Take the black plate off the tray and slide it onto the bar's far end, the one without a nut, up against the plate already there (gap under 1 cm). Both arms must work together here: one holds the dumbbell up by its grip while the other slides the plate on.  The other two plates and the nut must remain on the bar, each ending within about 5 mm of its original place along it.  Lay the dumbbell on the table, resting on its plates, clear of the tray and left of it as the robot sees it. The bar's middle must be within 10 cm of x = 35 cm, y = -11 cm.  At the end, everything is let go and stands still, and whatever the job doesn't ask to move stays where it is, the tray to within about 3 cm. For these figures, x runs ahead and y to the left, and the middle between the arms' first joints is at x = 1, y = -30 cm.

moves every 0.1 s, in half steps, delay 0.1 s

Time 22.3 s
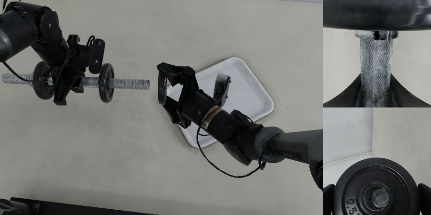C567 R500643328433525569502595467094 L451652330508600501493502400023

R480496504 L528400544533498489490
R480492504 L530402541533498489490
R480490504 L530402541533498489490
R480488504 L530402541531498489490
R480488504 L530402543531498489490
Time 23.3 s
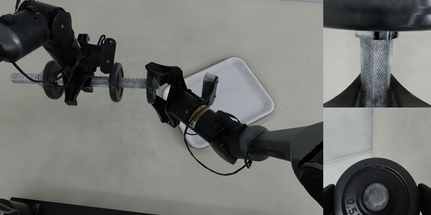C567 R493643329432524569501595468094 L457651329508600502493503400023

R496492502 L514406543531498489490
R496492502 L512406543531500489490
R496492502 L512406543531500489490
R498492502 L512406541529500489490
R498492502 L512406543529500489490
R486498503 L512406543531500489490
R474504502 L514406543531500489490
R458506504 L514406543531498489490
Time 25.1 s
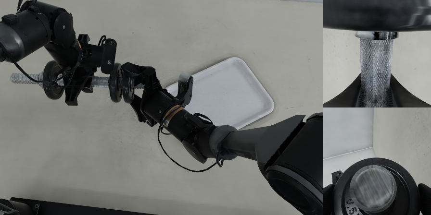C567 R480645330432523569501595470094 L457651329507600502494502400023

R482502502 L514404541531500487490
R488502501 L514404541531500487490
R494502501 L516404541531500487490
L516404543531498487490
L516404541531500487490
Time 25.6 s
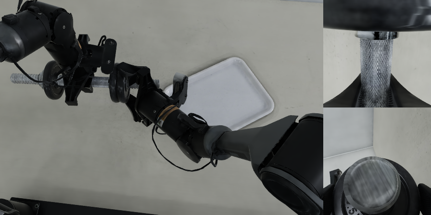C567 R477645330432523569501595470094 L457651329507600502494502400023

L516404541531500487490
L514404541531500487490
L516404541531500487490
L516404541531500487490
R502504498498502498514 L516404543531500487490
R502510496498502496507 L516404541531500487490
R505524489493500495506 L514404541531500487490
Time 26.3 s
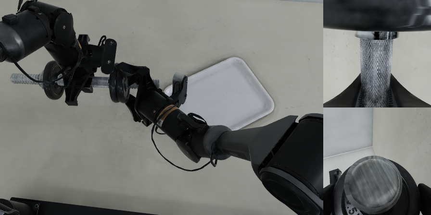C567 R477645330432523570502595470097 L457651329507600502494502400023

R508542481489500491500 L516402543531500487490
R511550467485500489500 L516400543533500487490
R511560451483500488500 L516400543533500487490
R526556439485500487500 L516398543533498487490
R540552432487500487500 L518396544533498485490
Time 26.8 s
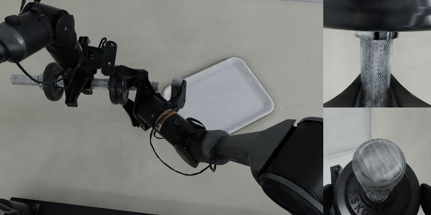C567 R477646327432525569502595468100 L457653329505600500493501400023

R567544439491500487500 L520396546535490483490
R583538448495498484500 L522398546533482483490
R571536463495498486500 L523396548533482483490
R576530473496498484500 L523400548533474483490
R582526476498496482500 L523404550534468481490
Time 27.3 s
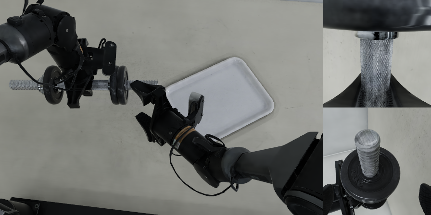C567 R487646318433526570503595468100 L456654328504600499500499400023

R576528479498496482500 L523402550534470481490
R580530478498494480500 L525406552532464481490
R586528476498494480500 L525408552532460481490
R578530477498494480500 L525410554532452481490
R562532476496494482500 L525414554532450481490
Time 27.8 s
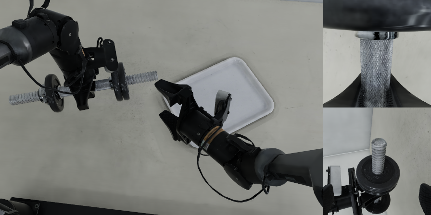C567 R501643318433525570509596474100 L456656328503600499523498403023

R536536478493494485500 L525414554532448481490
R522538478491496489500 L527414556532450481490
R514540479489498489500 L527414556532450481490
R514542481487500489500 L528414558532450481490
R514542481487500489500 L528414558532450481490
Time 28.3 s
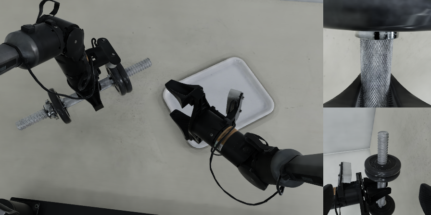C567 R505642317432524570511597477100 L457660327501600499555498416023

R514544481487500489500 L528414560532450481490
R514544481487500489500 L526416560532450481490
R514546481487500489500 L528416560532450481490
R514546481487498489500 L528416560532450481490
R514544481487498489500 L528416560530450481490
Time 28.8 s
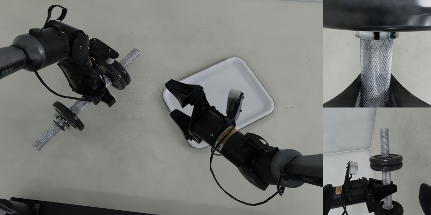C567 R505641317432524570511597477100 L457664327500600498580499440023

R514544483487500489500 L528418560530454481490
R514544483487500489500 L528420562532458481490
R514544483487500489500 L528426564534470481490
R514544481487500489500 L528432564535480483490
R514544483487500489500 L528438562535490485490
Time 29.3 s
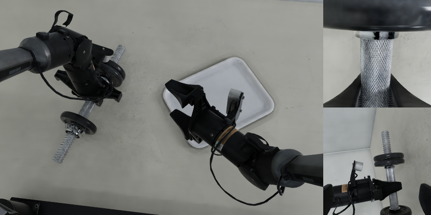C567 R505641317432524569511597478100 L457668327500600498594500465023

R514544483487500489500 L528444560533496485490
R514544481487500489500 L523450550529498487490
R514544481487500489500 L516456539523500490490
R514544483487500489500 L513456533519500492490
R514544483487500489500 L508462523514500495490
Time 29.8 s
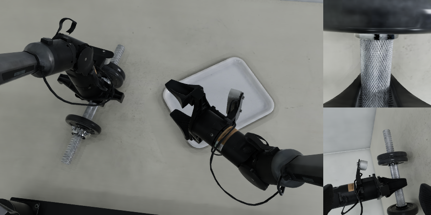C567 R505641317432524569511597478100 L458672328502600502595499468023

R514544483487500489500 L504468516510500497490
R514544483487500489500 L503474514510500497490
R514544483487500489500 L501476512508500499490
R511540485487500491500 L501480508506500499490
R507532489491500493500 L501482508506500499490
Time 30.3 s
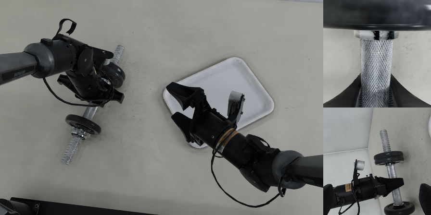C567 R506643316433526569513596475100 L458672328501600502595499468023

R503522494493500495500 L498486504
R504514496496500496500 L496490502504500502490
R502512496 L496494498502500502490
R502512496 L496494500
R502512496 L496494500
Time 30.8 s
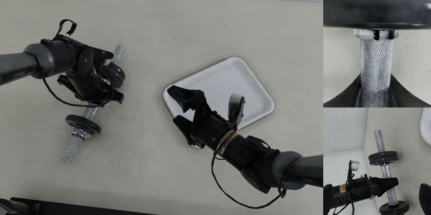C567 R507645315433529569514595474100 L458672328501600503595500468023

R502512496 L496492500
R502512496 L496492500
R502510498 L496492500
R502508498 L496492500
R502506498 L496492500
R500504500 L496494500
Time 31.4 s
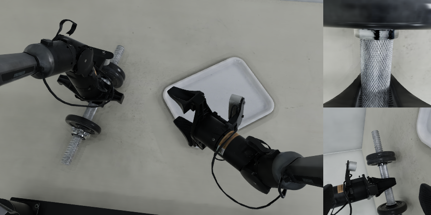C567 R507646315433530568515595473100 L458672328501600503595500468023

L496494500
L498494502
L498494502
L498494502
L498494502
L498494502
L498494502
L498494502
L500494502
L500494504
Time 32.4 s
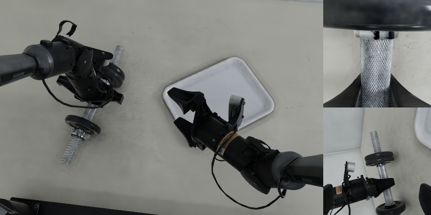C567 R507647315434531568515595472100 L457672328501600503595500468023

L500496504
L500496504
L500496504500500500540
L502494504500500500540
L500496504500500500540
L502502504500500500530
L502504504500500500515
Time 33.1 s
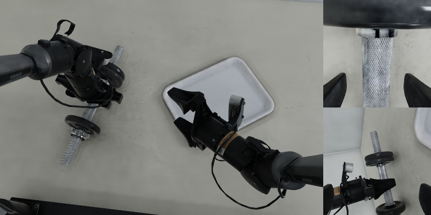C567 R507647315434531568515595472100 L457671328501600504595501468069

L502504504500500500506
L502504504
L504504502
L504504502
L504502502
L504498502
L504478502
L504460502500498498500
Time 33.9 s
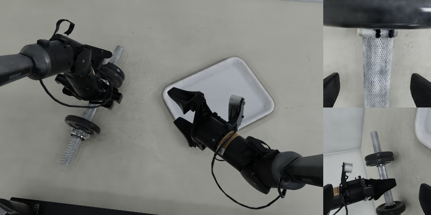C567 R507647315434531568515595472100 L457670328501600505594501467079

L505434506510498495500
L505416508517500492500
L507406511527500489500
L507404511531500489500
L507428507525498490500
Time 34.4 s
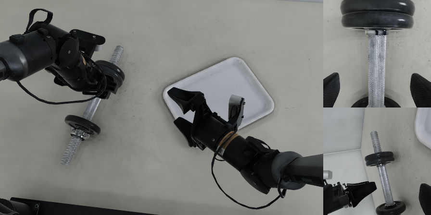C567 R507647315434531568515595472100 L457653329505599516594501467079

L505452506517498492500
L504480504508498495500
L504496504
L506504503
L506506503
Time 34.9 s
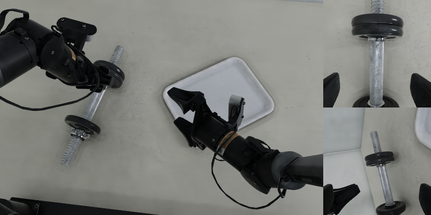C567 R507647315434531568515595472100 L457644330508596526595501468079

L506506503
L504506504
L504506504
L504506504
L504506504
L504506504
L504506504
L504506502
L502506502
L502504502
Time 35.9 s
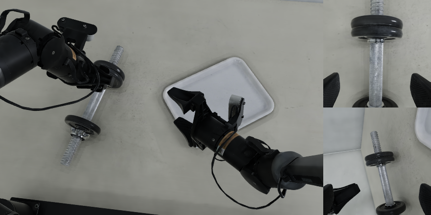C567 R507647315434531568515595472100 L458645330509596527595500468079

L502504500
L502504500
hold
L502504500
L502504500
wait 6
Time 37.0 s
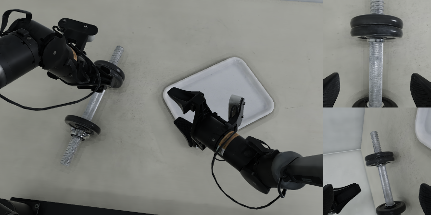C567 R507647315434531568515595472100 L458645330509596526595500468079

hold
hold
hold
hold
hold
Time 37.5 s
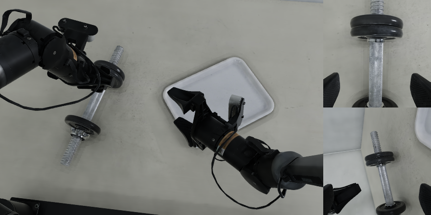C567 R507647315434531568515595472100 L458645330509596526595500468079

hold
hold
hold
hold
hold
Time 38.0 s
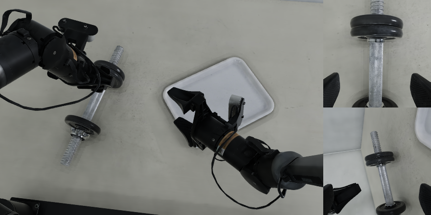C567 R507647315434531568515595472100 L458645330509596526595500468079

done
